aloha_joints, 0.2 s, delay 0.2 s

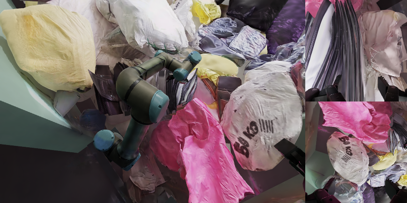R joints -42 -79 -42 -129 68 46, 374 -203 837, 48 0 -88, 1 100 1, 88. L joints -78 -124 -92 -68 105 -40, 595 343 142, -27 21 -94, -74 58 34, 66. Camera 123 22 1247, 22 25 -94, 75 -66 0
[-1.353, -2.156, -1.602, -1.182, 1.832, -0.706, 0.75, -0.728, -1.383, -0.737, -2.250, 1.194, 0.804, 1.00]

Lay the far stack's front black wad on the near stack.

[-1.336, -2.191, -1.673, -1.071, 1.836, -0.690, 0.75, -0.728, -1.383, -0.737, -2.250, 1.194, 0.804, 1.00]
